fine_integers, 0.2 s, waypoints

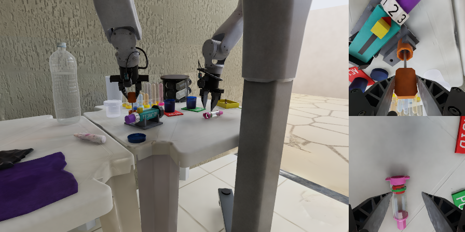R 288 -71 43, 7 8 -99, 99 -15 5, 46. L 433 228 109, 39 -26 -89, 55 84 0, 32. Camera -316 613 254, 75 -61 -27, -63 -78 -1
28832,-7063,4346,-23575,-20412,-1617,4553,43259,22826,10921,7642,25615,-1951,3183

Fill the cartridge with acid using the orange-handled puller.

34520,-4934,6785,-25019,-14361,-8646,6990,43224,22886,12032,7600,25521,-2028,4552
